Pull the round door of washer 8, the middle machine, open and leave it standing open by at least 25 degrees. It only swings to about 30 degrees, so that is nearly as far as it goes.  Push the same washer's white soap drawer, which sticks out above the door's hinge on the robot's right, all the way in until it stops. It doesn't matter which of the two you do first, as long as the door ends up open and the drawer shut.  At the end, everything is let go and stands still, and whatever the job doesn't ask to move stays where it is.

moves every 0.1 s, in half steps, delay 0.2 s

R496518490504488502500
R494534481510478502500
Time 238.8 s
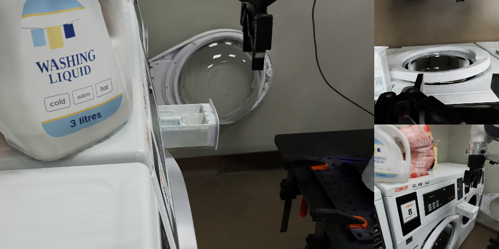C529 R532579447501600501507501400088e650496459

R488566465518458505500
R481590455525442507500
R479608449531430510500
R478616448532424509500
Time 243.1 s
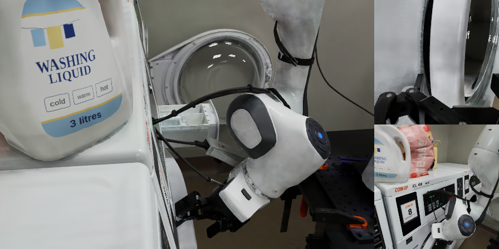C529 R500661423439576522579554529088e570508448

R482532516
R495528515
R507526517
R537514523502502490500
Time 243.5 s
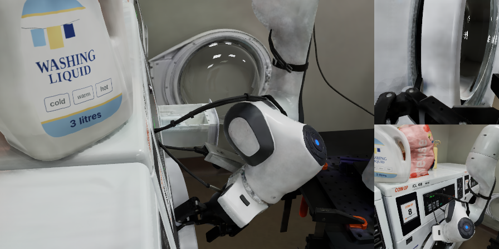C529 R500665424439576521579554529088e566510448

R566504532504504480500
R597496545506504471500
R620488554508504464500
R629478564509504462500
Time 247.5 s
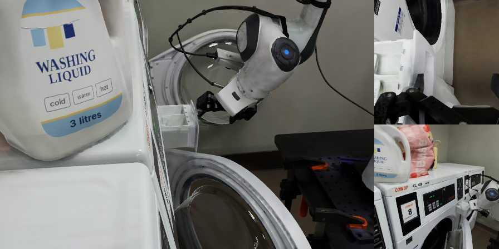C529 R516645515461572556592535520087e590497470

R397518490499486520500
R420514491499490511500
R437512492498494504500
R451510493
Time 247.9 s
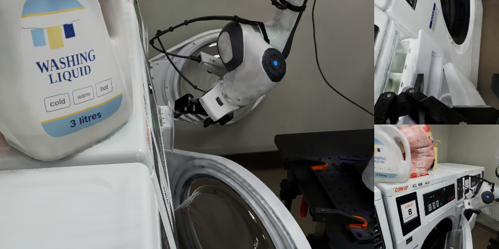C529 R500646514448567553585545527087e582501472

R459508493
R473508494
R483508496
R483504496
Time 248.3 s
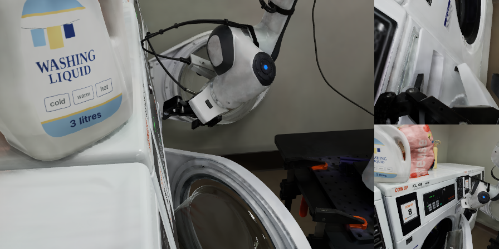C529 R493647513445565552583547529087e578504473

R483502496
R489502497
R495502497
R517500498496502496500
R541496501496502493500
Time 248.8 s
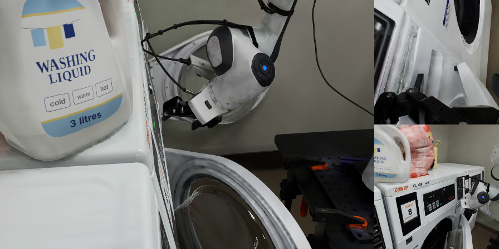C529 R493647513446565552584547528087e578504473

R565480498494504490500
R589462498491508487500
R607432493490510482500
R614408490490512480500
R593420490492508485500
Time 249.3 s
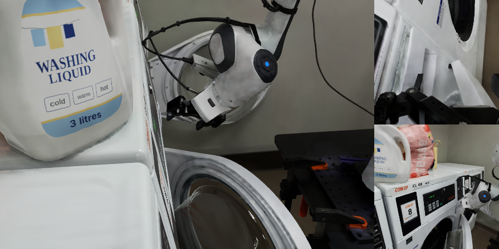C529 R497646513449569552586545525087e581502473

R569442490496504493500
R553470490
R543490491498500494500
R536498495496500493500
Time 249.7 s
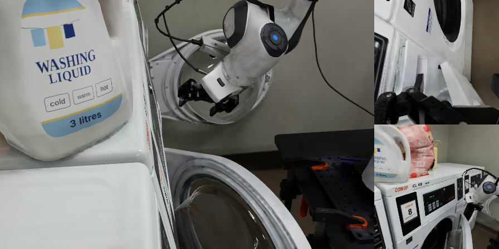C529 R505636513454572552589541521087e592496469

R533498498498502494500
R527496500
R518494500
R510494499
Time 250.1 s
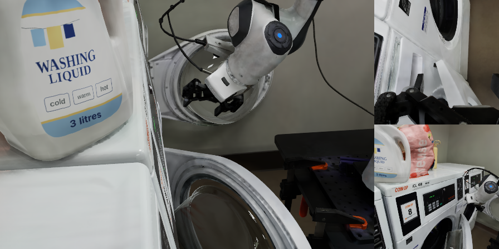C529 R509636512456573552589540520087e594495468

R503494500
hold
hold
R497504500
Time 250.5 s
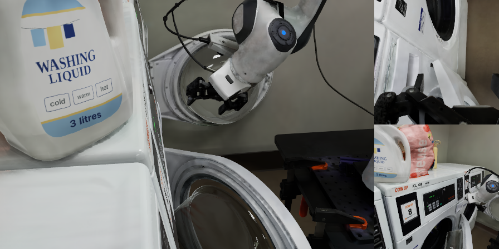C529 R511635512456574552590539520087e596494467

R497504500
R497504500
R497504500
R497504500
R497504500
R497504500
R497504500
R497504500
R497504500
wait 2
R496500501
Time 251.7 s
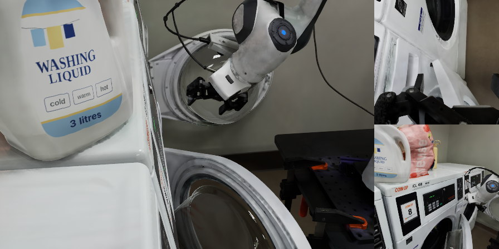C529 R511636512457574551590539520087e596494467

R496498501
R496498501
R496498501
hold
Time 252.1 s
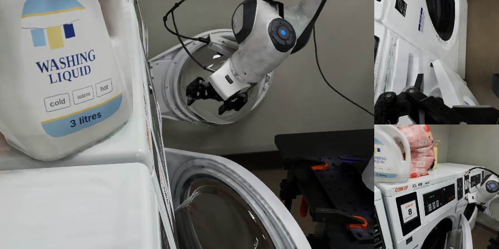C529 R511636512456574551590539520087e596494467

done
